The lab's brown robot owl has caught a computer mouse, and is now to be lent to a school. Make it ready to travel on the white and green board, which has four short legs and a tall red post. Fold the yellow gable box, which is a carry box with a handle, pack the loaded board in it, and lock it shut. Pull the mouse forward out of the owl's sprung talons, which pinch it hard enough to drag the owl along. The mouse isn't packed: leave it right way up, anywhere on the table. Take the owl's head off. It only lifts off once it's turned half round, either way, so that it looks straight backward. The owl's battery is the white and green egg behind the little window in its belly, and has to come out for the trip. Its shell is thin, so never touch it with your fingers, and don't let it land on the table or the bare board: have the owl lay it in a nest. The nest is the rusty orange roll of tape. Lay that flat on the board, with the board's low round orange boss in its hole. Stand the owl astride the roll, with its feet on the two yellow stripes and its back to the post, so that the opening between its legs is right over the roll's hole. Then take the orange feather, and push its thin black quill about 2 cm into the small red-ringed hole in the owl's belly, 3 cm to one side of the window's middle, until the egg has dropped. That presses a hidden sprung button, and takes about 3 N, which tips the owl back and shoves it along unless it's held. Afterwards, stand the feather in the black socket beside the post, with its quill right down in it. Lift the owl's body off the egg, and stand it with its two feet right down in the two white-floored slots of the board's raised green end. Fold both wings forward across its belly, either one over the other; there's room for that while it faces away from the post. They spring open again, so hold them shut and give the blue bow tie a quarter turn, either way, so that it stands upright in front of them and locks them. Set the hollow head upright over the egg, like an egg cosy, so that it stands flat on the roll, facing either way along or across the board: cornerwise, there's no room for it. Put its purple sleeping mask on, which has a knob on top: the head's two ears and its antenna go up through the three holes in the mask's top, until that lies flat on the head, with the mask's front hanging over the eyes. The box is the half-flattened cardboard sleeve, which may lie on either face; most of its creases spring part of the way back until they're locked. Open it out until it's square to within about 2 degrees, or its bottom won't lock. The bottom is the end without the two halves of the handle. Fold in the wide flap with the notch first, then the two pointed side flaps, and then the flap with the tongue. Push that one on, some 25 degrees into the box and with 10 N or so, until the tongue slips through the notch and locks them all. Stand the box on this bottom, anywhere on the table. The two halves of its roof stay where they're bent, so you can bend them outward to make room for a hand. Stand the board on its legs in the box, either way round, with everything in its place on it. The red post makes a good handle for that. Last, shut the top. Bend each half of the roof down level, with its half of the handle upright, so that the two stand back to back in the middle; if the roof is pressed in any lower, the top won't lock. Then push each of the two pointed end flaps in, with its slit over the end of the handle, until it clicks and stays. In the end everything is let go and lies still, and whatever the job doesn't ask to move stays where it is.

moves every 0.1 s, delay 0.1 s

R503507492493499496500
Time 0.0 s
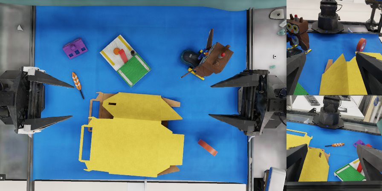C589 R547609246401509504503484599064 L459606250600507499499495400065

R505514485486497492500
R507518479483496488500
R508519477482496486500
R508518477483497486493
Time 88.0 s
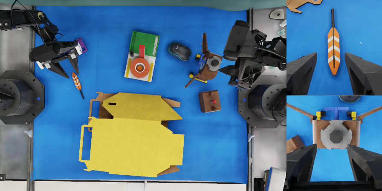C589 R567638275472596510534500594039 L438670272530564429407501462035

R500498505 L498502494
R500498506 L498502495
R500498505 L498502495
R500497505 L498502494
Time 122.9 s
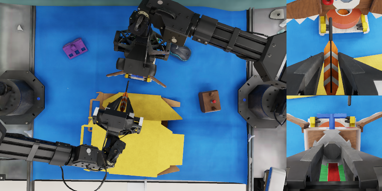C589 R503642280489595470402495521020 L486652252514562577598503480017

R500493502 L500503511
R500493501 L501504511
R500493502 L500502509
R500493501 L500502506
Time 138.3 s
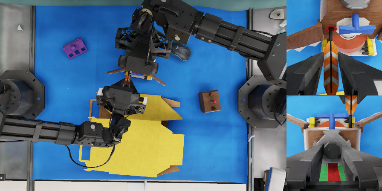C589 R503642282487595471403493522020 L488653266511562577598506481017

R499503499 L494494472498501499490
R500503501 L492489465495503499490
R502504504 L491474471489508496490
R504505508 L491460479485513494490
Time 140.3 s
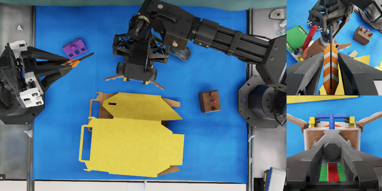C589 R502642278487594470402492519020 L458603274586540531546461421017

R505504512500503498490 L511519522516503495490
R505504512500503498490 L512531522516502499490
R505504512500503499490 L511530514510502502490
R504505512501503499490 L510535509507503505490
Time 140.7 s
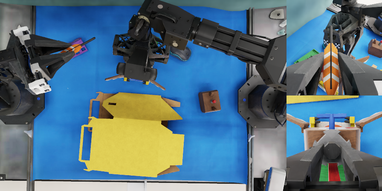C589 R502642277487594470402493519020 L459606282589525538543478413017

R504504512501503499490 L510542505506503507490
R504504512500503499490 L510547505507503509490
R504504512500503499490 L508537503503502506490
R504504512500503499490 L507533501499501505490
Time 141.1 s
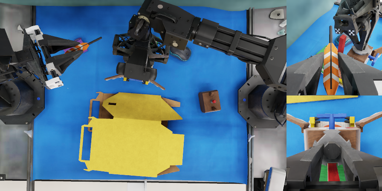C589 R502642278487594470402492519020 L460617285588527539542494409017

R505504512500503499490 L506531500499501505490
R504504512500503499490 L506530498499501506490
R505504512501503498490 L505527498498501505490
R505504512501503498490 L505524497497501504490
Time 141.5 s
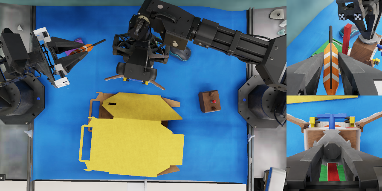C589 R502642277487594470402492519020 L461624286587530540542499409017

R505505512500503498490 L505521496498502504490
R504505512500503499490 L505520497498501504490
R504505512 L504519497498501504490
R504504512 L504519497497501503490
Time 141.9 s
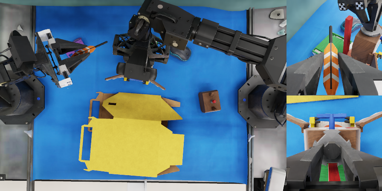C589 R502642278487594470402493519020 L462628287586532540541502409017

R504504512 L504519496498501503490
R505505512500502498490 L504516496498501502490
R505504512 L504512496497501502490
R505505512500503498490 L504510495496501501490
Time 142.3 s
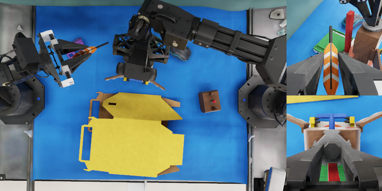C589 R502642277487594470402493519020 L462630287586533540541504409017

R504503512501503499490 L504509496496500501490
R504503512 L503509496496500501490
R504504512 L503510496496500501490
R504504512 L504510495497501501490
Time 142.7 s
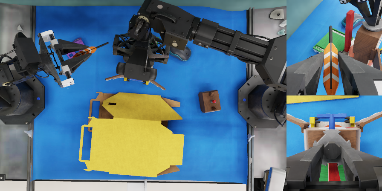C589 R502642277487594470402493519020 L462630287585534540541504409017

R504504512 L504509495497501501490
R504504512 L503510495497501501490
R504504512 L503510495496501502490
R504504512 L504509496496501501490
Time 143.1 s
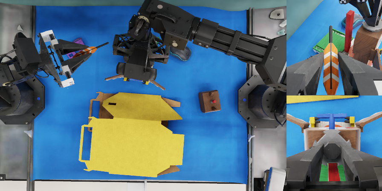C589 R502642278487594470402493519020 L462630287586533539540504409017

R504503512 L503510496496500501490
R504503512 L503508497497500501490
R504504512 L504508496497500501490
R504504512 L504509495497501501490
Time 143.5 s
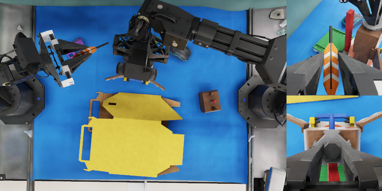C589 R502642278487594470402493519020 L462631287585534540541504409017

R504503512 L504509495496501501490
R504503512 L504509495496501501490
R504504512 L504508495496501501490
R504504512 L504508496496500501490
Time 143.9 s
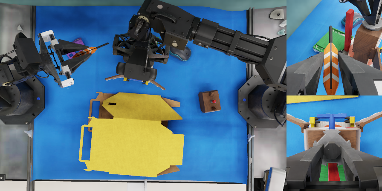C589 R502642278487594470402493519020 L462631287586534539540504409017

R504504512 L504508496496500501490
R504503512 L504507496497500500490
R504504512 L505507495
R504504512 L505508495497501500490
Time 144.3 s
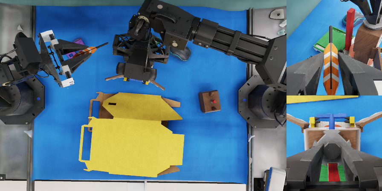C589 R502642278487594470402493519020 L461631287585534540541504409017

R504504512 L505508494496501501490
R504504512 L504509494497501501490
R504504512 L504509495496501501490
R504504512 L505509494496501501490
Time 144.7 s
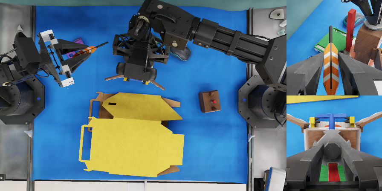C589 R502642278487594470402493519020 L461631287585534540541504409017

R504503512 L505508494497501501490
R504503511 L504508495497501501490
R503503508 L505508494497501501490
R502502505 L504508495496501500490
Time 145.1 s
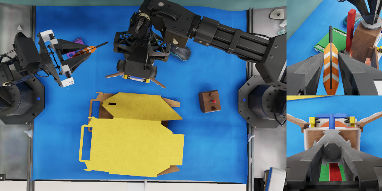C589 R502642279487595470402493520020 L461631287585534540541504409017

R502502503 L505508494496501500490
R502502503 L505508494496501501490
R501502503 L504509495497501501490
R502502502 L504508495497501501490
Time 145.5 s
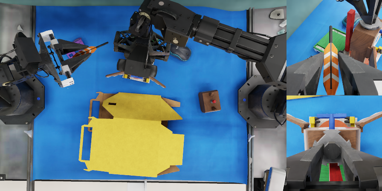C589 R502642280487595470402493520020 L461631287585534540541503409017

R501502503 L504508495497501501490
R501502503 L505508495497501501490
R500496503 L505508495497501501490
R498489504 L505508495497501501490
R498479503 L505508494497501501490
R498472503 L505508494497501501490
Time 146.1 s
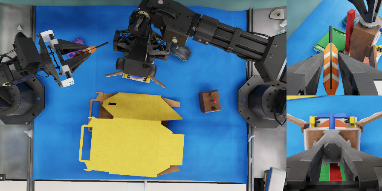C589 R502640280488595470402494521020 L461631287585534540541504409017

R498462499 L505508494497501501490
R498455495 L505508494497502501490
R501447492502505502490 L505508494497502501490
R504442492503510504490 L504508495496501501490
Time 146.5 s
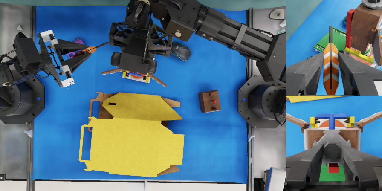C589 R502628280488595471403495523020 L462631287585534540541504409017

R508436491505515507490 L504508496496500500490
R511428492507517510490 L504508496496500500490
R516431494507519510490 L504508496496500500490
R519436494506519510490 L504508495497501501490
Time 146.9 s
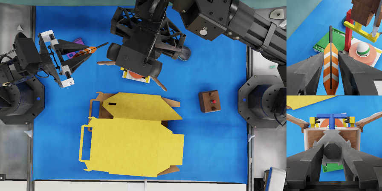C589 R505610278479595478410489541020 L462631287585534540541504409017

R522443494504520509490 L504509495497501501490
R523448494503520508490 L504509495497501501490
R525456494502520506490 L504509495497501501490
R525460496501520506490 L504509496496501501490
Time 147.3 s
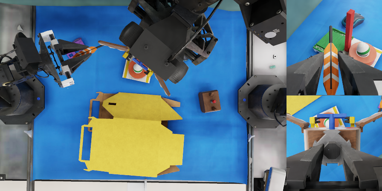C589 R512592277467594490425480563020 L462631287585534540541504409017

R526465495500520506490 L504509495496501501490
R526468496500521506490 L504508496497500501490
R525472497499521506490 L503508497497500501490
R524474497498521506490 L504509495496501501490
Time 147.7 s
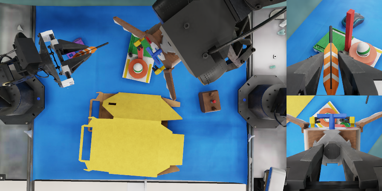C589 R521580276460591499445477580020 L462631287585534540541504409017

R522479499498521505490 L504509495496501501490
R521482500497521505490 L504508495496500501490
R519485501497520504490 L504508496496500501490
R517488501497521504490 L504508495496501500490
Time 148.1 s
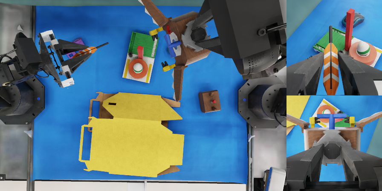C589 R529573275455589506470478593020 L462631287585534540541504409017

R515491503496521504490 L505508495497501500490
R513494503495521503490 L504508495497501501490
R510496504495520503490 L504509496497500501490
R509498505495521503490 L504509496496500501490
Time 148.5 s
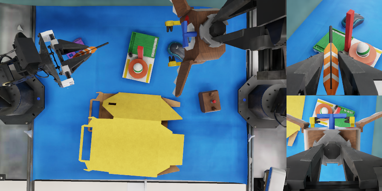C589 R535569275454588512496484599020 L462631287585534540541504409017

R506500507495521502490 L504509495496501501490
R503501507495521502490 L504509494497501501490
R499504509495521502490 L504509495497501501490
R498505508495520502490 L504509495496501501490
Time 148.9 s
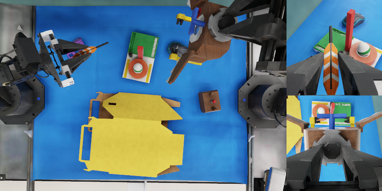C589 R537568276456588518523492597020 L462631287585534540541504409017

R494506510495520502490 L504509495496501501490
R491508510495520502490 L504509495496501501490
R487511513495520501490 L504508496496500501490
R484513514495521500490 L504508496496500501490
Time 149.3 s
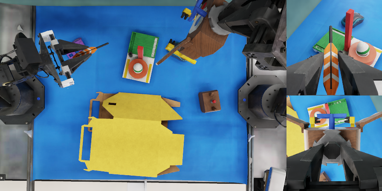C589 R536569279459588522548501588020 L462631287585534539540504409017

R481516516495521500490 L504508496497500501490
R479515516496520500490 L504508495497501501490
R477517517496520500490 L505508495497501500490
R476519518497520500490 L505507495497501500490
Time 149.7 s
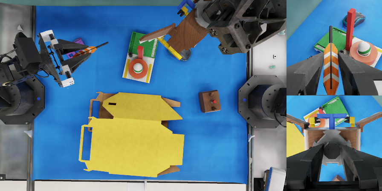C589 R531574284465591524570508571020 L461631287585534540541504409017

R475522518497521500490 L504508495496501500490
R474524519497521499490 L504509494496501501490
R473527519498520499490 L504509495496501501490
R473529519498520499490 L504509495497501501490
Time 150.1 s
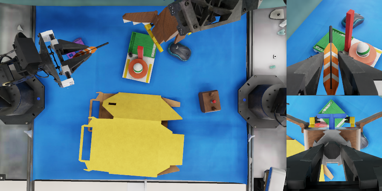C589 R523582290473593526586511549020 L462631287586534539541504409017

R475531518499520498490 L504509495497501501490
R475532517499519498490 L503509496496500501490
R481524513500513499490 L504509496496500501490
R482524511501512498490 L504509495497501501490
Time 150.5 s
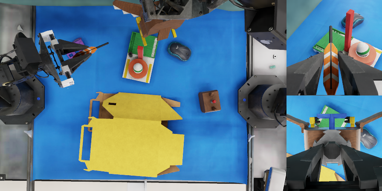C589 R515593296483595527596510526020 L462631287585534539541504409017

R483527513501514498490 L504509495497501501490
R483527511501513498490 L504509495497501501490
R484530511501513497490 L504509495496501501490
R484532511502513497490 L504509495496501501490
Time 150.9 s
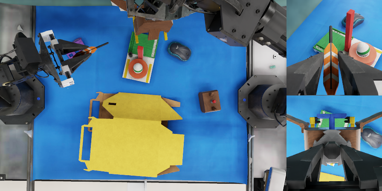C589 R510603300491596527599507508020 L462631287585534539541504409017

R485531510502513497490 L504509496497500501490
R487533509502512496490 L504509496497500501490
R489534507503512496490 L504509496496500501490
R490536506503512495490 L504509495496501501490
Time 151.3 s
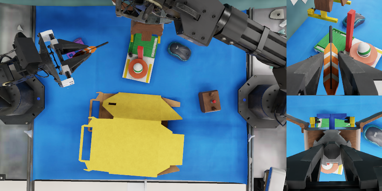C589 R505616303500596527600503491020 L462631287585534540541504409017

R492522504503507497490 L504509495496501501490
R494520502503505498490 L504509495496501501490
R494517501503505498490 L504509495496501501490
R495519500503505498490 L504508495497501501490
